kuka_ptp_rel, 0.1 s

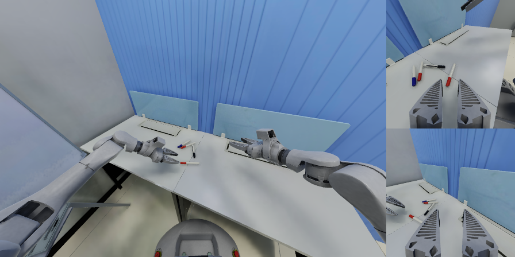R joints -78 -37 25 -145 48 -54 5, 520 -231 230, 82 34 -46, 38 -92 0, 74. L joints 40 48 17 -101 -9 24 -65, 517 127 90, 24 -70 -68, -96 -26 -7, 50. Base. Camera 54 23 664, 81 -1 -59, -1 -100 0

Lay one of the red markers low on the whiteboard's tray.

R: GRIP(76.2)
L: PTP_REL {A1 -4.95, A2 -0.40, A3 5.56, A4 4.98, A5 -0.97, A6 -3.20, A7 -1.02}
L: GRIP(50.3)
SET_base({forward 0.0, left -0.4, turn_left -0.02})
